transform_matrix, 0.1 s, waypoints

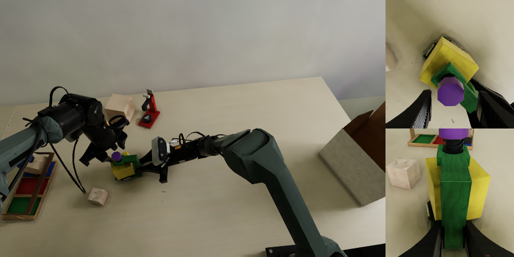R 343 110 36, -4 94 -34, 100 4 0, 22. L 342 169 141, 7 -2 -100, 76 -65 7, 45. Camera 4 -34 723, 57 -5 -82, -9 -100 0
right matrix: -0.015 0.999 -0.039 0.343 0.342 0.042 0.939 0.110 0.940 0.001 -0.342 0.036; gripper: 0.022
left matrix: 0.647 0.759 0.069 0.342 0.762 -0.647 -0.025 0.169 0.026 0.069 -0.997 0.141; gripper: 0.045

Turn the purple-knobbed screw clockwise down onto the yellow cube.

right matrix: -0.023 0.998 -0.050 0.344 0.349 0.055 0.936 0.110 0.937 0.004 -0.349 0.036; gripper: 0.008
left matrix: 0.648 0.761 0.021 0.339 0.762 -0.648 -0.006 0.171 0.009 0.020 -1.000 0.119; gripper: 0.043
